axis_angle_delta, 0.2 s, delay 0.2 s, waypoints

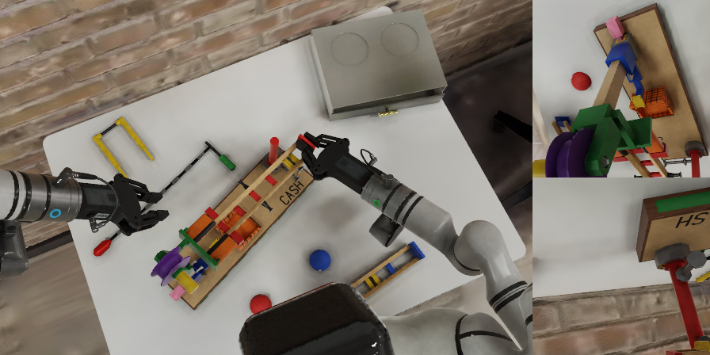R 369 -156 145, 86 44 -26, -41 90 16, 14. L 332 114 254, -14 -61 -78, 98 1 -18, 24. Camera 116 27 990, 25 -11 -96, -39 -92 0

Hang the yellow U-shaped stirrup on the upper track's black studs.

right position: 1.1 -0.2 3.3; rotation: -0.92 -0.38 -0.10 1.3; gripper: 1.5
left position: 3.1 0.9 -5.3; rotation: 0.36 -0.70 -0.62 24.9; gripper: 2.4
